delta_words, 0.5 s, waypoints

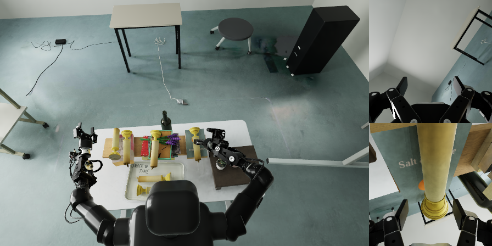R 103 1165 595, -35 75 56, -93 -36 -9, 69. L -600 1080 661, -17 -10 98, 44 88 16, 87. Camera 1383, 0 85 53, 100 0 0

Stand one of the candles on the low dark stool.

R left 6 down 6 near 1 ccw 1 tipright 1 close 1
